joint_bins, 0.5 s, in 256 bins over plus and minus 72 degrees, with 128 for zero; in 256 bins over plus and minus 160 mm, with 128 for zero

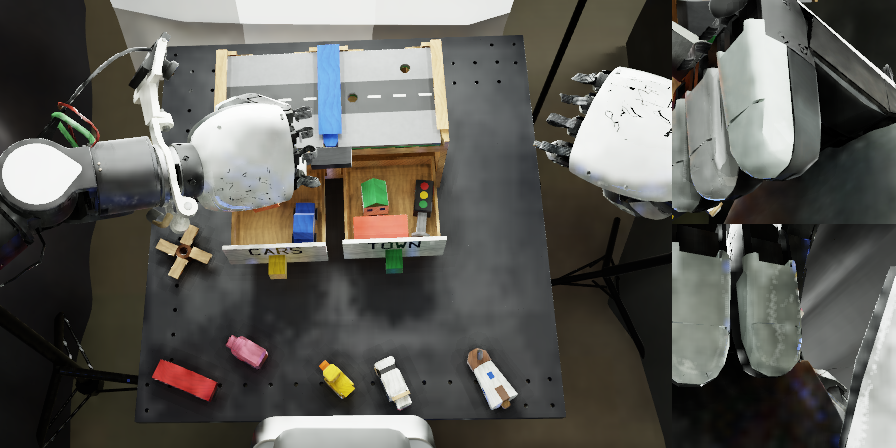R joints 15 -31 55 -129 47 31, 412 -217 209, -12 31 -94, -51 -84 -21, 28, tips 39 99 68, 41 45 73, 22 74 4, 36 74 -10, 49 73 -28. L joints 8 -51 61 111 -35 6, 465 106 151, 30 -2 -95, 22 -97 9, 25, tips 25 -96 83, 24 -43 85, 23 -73 23, 39 -70 12, 57 -68 2. Camera 129 -10 839, 35 4 -94, 0 -100 -5

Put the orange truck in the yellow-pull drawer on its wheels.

128 128 128 128 128 128 94 128 128 128 128 128 128 128 128 128 128 128 128 128 128 128 145 118 141 115 115 151 0 128 128 128 128 128 128 128 128 128 128 128 128 128 128 128
